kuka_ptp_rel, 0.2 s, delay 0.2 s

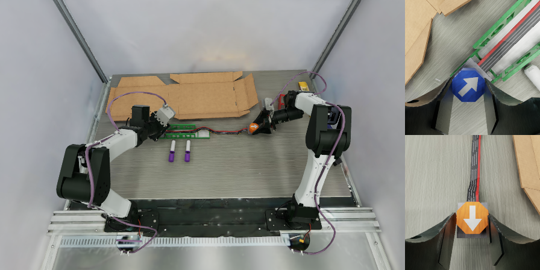R joints -6 123 87 -64 -64 -101, 383 -203 58, 1 90 -43, 100 -1 -2, 38. L joints -10 91 47 -3 12 37, 383 230 50, 62 -31 -72, -67 -69 -28, 38. Camera -112 24 853, 50 1 -87, -1 -100 -2

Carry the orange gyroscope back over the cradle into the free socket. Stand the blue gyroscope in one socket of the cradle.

R: GRIP(0.0)
L: PTP_REL {A1 -0.38, A2 -0.20, A3 -0.36, A4 0.22, A5 -0.33, A6 -0.35}
L: GRIP(0.0)
